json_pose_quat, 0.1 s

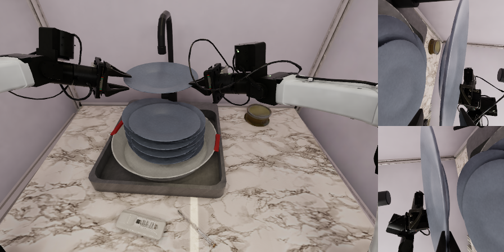R 457 -14 287, 47 84 -26, -14 -22 -96, 3. L 455 193 291, 46 -81 -37, 20 -31 93, 38. Camera -79 1 563, 77 -1 -64, 0 -100 2
{"right": {"position": [0.457, -0.014, 0.287], "rotation": [0.588, -0.768, 0.206, -0.149], "gripper": 0.003}, "left": {"position": [0.455, 0.193, 0.291], "rotation": [0.546, 0.796, 0.220, 0.137], "gripper": 0.038}}

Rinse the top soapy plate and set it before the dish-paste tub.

{"right": {"gripper": 0.000}, "left": {"position": [0.455, 0.192, 0.290], "rotation": [0.553, 0.793, 0.216, 0.136], "gripper": 0.000}}
